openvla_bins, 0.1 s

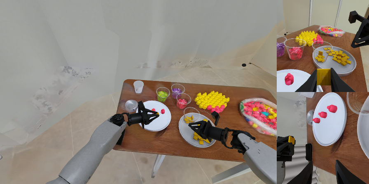R 280 180 712, -65 -9 75, 56 62 56, 33. L 99 124 751, 97 -14 20, 24 62 -75, 20. Base. Camera 819, 0 -66 -75

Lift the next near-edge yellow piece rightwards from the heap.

136 131 131 126 140 120 97 123 128 135 123 115 131 47 128 128 128
